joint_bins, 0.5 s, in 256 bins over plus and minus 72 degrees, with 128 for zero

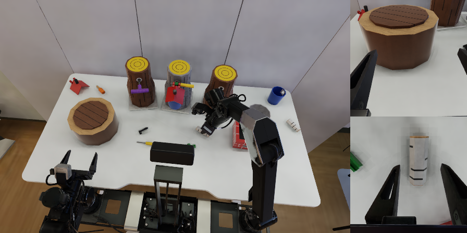R joints 27 119 -88 44 10 -34, 340 -121 49, 16 26 -95, 88 -47 2, 49. L joints 1 2 -2 0 0 -1, 124 337 123, 100 3 -1, 3 -100 1, 96. Camera -154 -17 865, 55 4 -83, 10 -99 3

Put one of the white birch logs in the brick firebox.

128 132 136 115 130 128 117 128 128 128 128 128 128 255
